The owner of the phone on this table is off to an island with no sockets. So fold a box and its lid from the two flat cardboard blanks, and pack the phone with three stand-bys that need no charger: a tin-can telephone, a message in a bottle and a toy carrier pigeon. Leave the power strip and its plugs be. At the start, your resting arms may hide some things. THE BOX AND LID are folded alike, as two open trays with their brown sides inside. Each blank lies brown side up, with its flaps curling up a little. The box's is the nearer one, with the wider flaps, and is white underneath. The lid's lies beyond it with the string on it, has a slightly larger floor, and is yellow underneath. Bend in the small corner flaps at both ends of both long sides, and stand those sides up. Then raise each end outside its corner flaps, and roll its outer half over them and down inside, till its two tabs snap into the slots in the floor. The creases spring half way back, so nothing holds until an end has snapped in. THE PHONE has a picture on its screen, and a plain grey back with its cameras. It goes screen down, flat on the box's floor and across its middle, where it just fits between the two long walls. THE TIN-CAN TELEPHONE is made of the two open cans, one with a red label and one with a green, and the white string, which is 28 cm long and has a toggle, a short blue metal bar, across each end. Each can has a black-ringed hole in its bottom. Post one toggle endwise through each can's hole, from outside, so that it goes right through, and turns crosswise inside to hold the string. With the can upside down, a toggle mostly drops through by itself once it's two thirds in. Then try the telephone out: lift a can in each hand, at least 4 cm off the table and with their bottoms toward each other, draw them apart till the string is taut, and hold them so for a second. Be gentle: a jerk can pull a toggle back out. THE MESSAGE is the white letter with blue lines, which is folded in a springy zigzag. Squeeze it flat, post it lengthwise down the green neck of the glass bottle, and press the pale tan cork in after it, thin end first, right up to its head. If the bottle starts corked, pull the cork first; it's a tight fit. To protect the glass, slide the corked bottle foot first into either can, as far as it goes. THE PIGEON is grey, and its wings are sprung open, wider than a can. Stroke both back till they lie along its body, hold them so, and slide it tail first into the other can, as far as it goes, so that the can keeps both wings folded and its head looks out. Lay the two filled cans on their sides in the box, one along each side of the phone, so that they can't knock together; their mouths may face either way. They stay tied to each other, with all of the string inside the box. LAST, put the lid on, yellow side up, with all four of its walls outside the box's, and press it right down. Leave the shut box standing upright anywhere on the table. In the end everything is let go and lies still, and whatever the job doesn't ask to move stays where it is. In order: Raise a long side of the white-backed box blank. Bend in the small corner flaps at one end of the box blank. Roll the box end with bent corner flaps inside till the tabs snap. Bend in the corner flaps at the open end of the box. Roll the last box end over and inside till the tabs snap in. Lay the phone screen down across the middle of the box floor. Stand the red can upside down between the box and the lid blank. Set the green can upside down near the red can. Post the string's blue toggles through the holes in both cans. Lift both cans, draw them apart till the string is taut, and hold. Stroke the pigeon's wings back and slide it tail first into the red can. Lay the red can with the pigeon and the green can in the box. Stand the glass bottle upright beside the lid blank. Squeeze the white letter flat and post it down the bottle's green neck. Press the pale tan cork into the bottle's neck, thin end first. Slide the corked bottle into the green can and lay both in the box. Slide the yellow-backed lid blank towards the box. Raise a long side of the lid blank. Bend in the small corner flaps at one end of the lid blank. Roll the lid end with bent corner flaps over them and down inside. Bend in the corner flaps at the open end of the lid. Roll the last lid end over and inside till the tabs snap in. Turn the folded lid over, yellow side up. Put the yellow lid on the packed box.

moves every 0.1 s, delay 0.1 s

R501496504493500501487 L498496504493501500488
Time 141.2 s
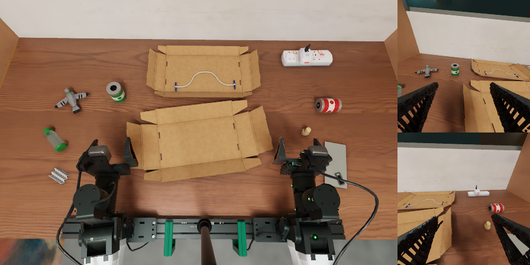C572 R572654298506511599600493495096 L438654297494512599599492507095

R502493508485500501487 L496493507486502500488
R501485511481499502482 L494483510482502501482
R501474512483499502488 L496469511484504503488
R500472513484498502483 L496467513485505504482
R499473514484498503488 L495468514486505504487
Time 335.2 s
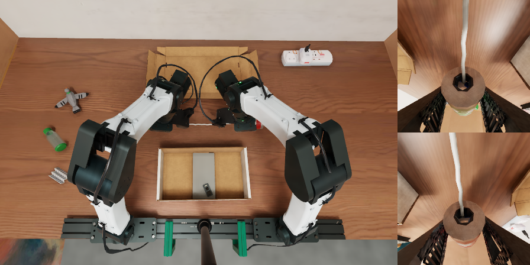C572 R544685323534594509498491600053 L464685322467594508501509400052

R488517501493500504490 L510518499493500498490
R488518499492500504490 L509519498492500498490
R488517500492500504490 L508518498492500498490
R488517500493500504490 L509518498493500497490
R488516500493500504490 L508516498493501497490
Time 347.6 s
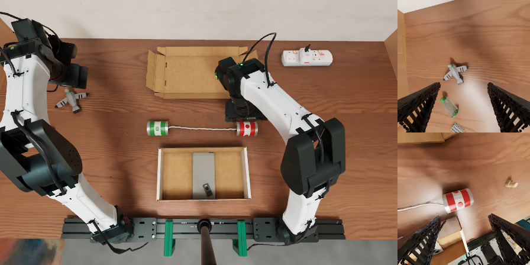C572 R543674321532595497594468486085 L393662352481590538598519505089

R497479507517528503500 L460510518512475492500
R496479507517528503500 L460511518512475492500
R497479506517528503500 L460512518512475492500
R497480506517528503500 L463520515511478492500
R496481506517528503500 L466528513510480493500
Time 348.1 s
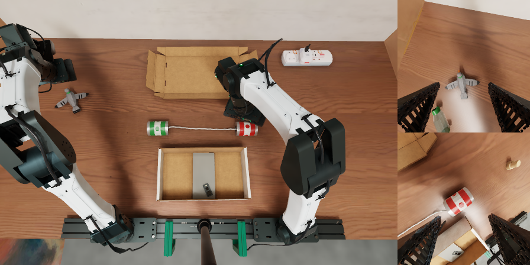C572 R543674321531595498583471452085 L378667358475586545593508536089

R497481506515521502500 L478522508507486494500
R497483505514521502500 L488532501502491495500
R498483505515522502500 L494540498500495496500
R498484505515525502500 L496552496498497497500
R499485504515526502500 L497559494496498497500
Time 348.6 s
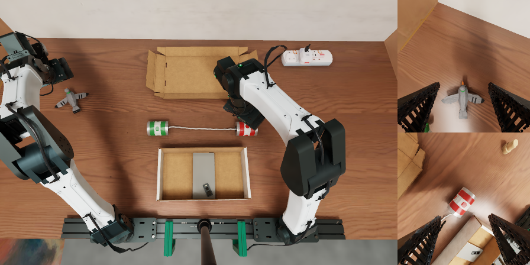C572 R542674321531595499568477430085 L373674362472582550589502546089

R499485504513520502500 L498545494496498497500
R499485504513520502500 L498528494497498497500
R499486503513522502500 L496513497
R499487503514525502500 L496508498
R499488503515527502500 L496508498
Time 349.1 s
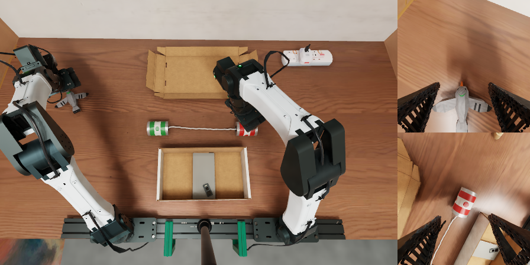C572 R541675322530595500547485413085 L374685361473584548589502547089

R499489503515527502500 L496508497
R499490503515528502500 L496508497
R499496503515527502500 L496508497
R499501503515527502500 L496508497
R500497502512520501500 L496508497
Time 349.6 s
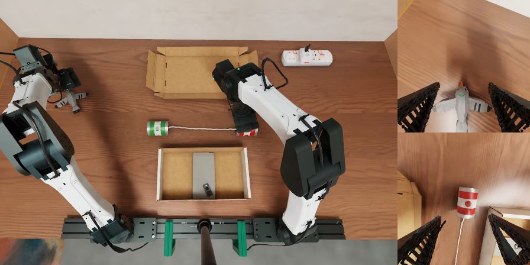C572 R540679322530595502513498401085 L374685361473584548588501547089

R501497502509512500500 L496508498
R500497504507506500500 L496508497
R501499503506503499500 L496508497
R501499503505502499500 L496508497
R501499503505501499500 L496508497
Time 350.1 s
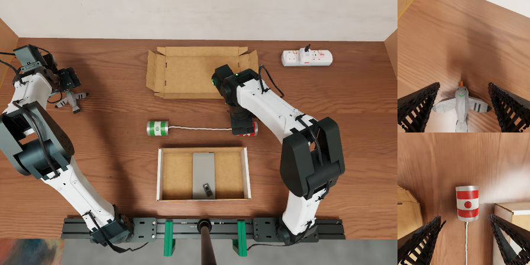C572 R540683321529596503503502400085 L374685361474584548588501547089

R502499504504501499500 L496508497
R502499503504501499500 L497508498
R502500503504501499500 L498507498
R502499503503500498500 L500503500
R502496503503500498500 L500500500
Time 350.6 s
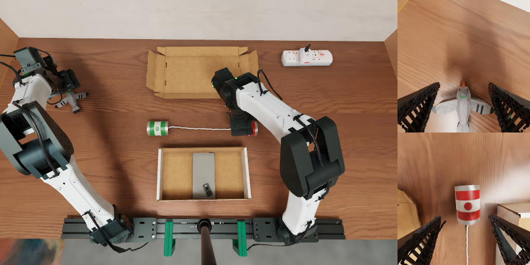C572 R540685321529596504502503400085 L373687360474584547588501548089

R502495504503500498500
R502495504503500498500
R502495504503500498500
R502495504503500498500
R502495504503500498500
R501495503503500498500
R501495503
R500496502
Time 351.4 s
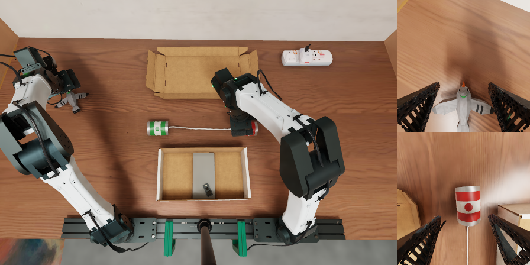C572 R540685322531595505502504400085 L373687360474584547588501548089

R500496502
R500496502
R500496502
R500496502
R500496502
R500496502
R499497502
R499497502
R499497501
R499497501
R499497501
R499497501
R499497501
R499497501
R499497501
R499498501 L501504500
R499499500 L501508499499500500500
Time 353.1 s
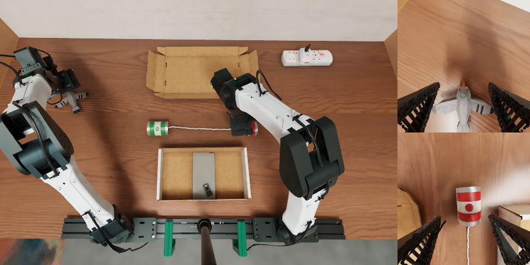C572 R541685322531595506502505400085 L373687360474584547588501548089

R500500500 L502511498
R500501499 L502514498
R501502497499501500500 L502516498497500499500
R501503496 L503517497497500499500
R501504496 L502516498
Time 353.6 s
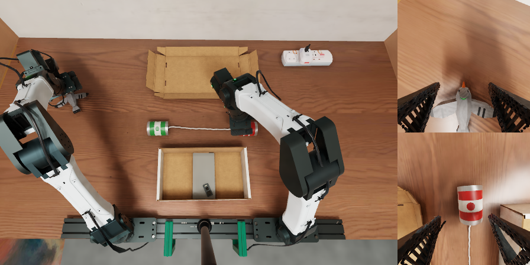C572 R540685323531595507502507400085 L373690360474585546588501548089

R501505495 L502514499498500499500
R501506495 L501514500
R501507494497500499500 L501515500
R501507495497500499500 L501514501498500499500
R501507495497500499500 L501513500
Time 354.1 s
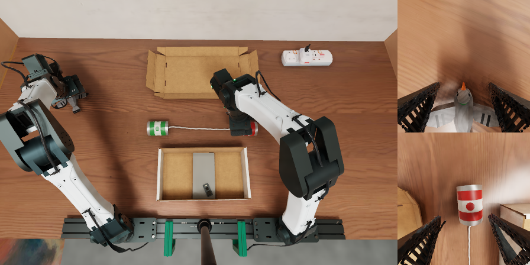C572 R540685322531595507501507400085 L373696359475586545588501548089

R501508495497501499500 L503510498
R501509494497501499500 L504504496498500500500
R501510494497501499500 L506503492
R502511494496500499500 L507503489497500499500
R502512493496500499500 L509503487496500499500
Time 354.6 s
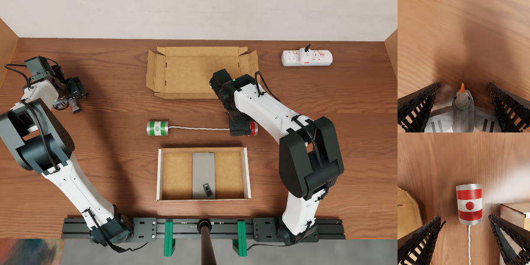C572 R540685322531595507501507400085 L373698359475586544588500548089

R502513493496500498500 L510503485496501498500
R502514493495500498500 L511503483495501498500
R502514493495500498500 L511503483495501499500
R502515494495500498500 L510503483495501499500
R503516494495500498500 L511503483495501499500
